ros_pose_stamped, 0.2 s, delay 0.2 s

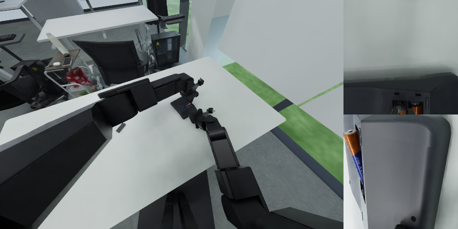R 520 -73 24, 67 51 -55, -43 -34 -84, 0. L 599 -85 55, 1 -30 -95, -82 -55 16, 6. Base. Camera 218 23 545, 50 2 -87, 1 -100 -1
right_pose: {position: {x: 0.5200, y: -0.0735, z: 0.0242}, orientation: {x: -0.790, y: 0.384, z: -0.213, w: 0.427}}
right_gripper: {position: 0.0000}
left_pose: {position: {x: 0.5995, y: -0.0855, z: 0.0551}, orientation: {x: 0.877, y: -0.457, z: 0.076, w: 0.130}}
left_gripper: {position: 0.0060}
base: {forward: 0.0000, left: 0.0000, turn_left: 0.000}

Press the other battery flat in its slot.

right_pose: {position: {x: 0.5182, y: -0.0745, z: 0.0194}, orientation: {x: -0.792, y: 0.389, z: -0.206, w: 0.422}}
left_pose: {position: {x: 0.6016, y: -0.0827, z: 0.0534}, orientation: {x: 0.878, y: -0.454, z: 0.079, w: 0.132}}
left_gripper: {position: 0.0058}
